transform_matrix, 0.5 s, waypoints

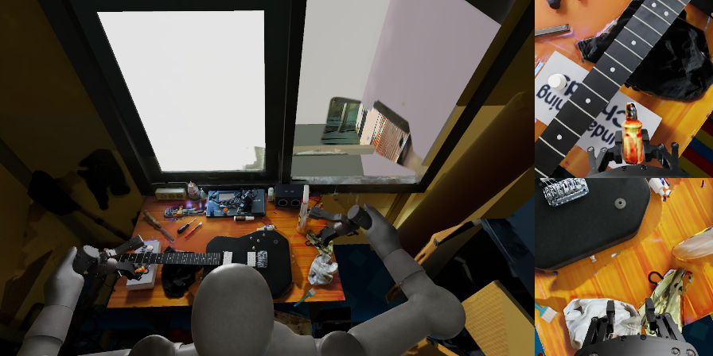R 469 -281 153, 17 47 -87, 94 -34 0, 36. L 375 473 105, 27 -33 -91, -77 -64 0, 22. Camera -115 -46 1165, 69 -2 -73, -3 -100 0
right matrix: 0.291 0.942 0.170 0.469 0.815 -0.337 0.471 -0.281 0.501 0.001 -0.865 0.153; gripper: 0.036
left matrix: 0.580 -0.769 0.268 0.375 -0.697 -0.639 -0.326 0.473 0.422 0.002 -0.907 0.105; gripper: 0.022

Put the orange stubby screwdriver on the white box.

right matrix: 0.290 0.942 0.168 0.469 0.815 -0.335 0.472 -0.281 0.502 0.000 -0.865 0.153
left matrix: 0.583 -0.764 0.275 0.375 -0.694 -0.645 -0.321 0.475 0.423 -0.003 -0.906 0.093; gripper: 0.000
